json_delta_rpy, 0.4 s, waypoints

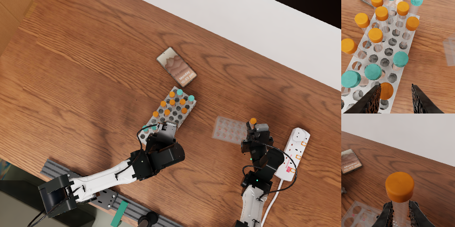R 460 -176 164, 79 50 -35, 54 -84 2, 15. L 302 70 163, 67 4 -75, 14 -99 8, 32. Camera 159 -11 1470, 16 8 -98, 44 -90 0

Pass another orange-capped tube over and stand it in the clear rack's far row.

{"right": {"position": {"x": 0.4, "y": -0.9, "z": -1.2}, "rotation": {"roll": 0.0, "pitch": 0.3, "yaw": -0.4}, "grip": 0.11}, "left": {"position": {"x": -1.4, "y": 9.1, "z": -6.4}, "rotation": {"roll": 1.6, "pitch": -0.9, "yaw": 2.1}}}
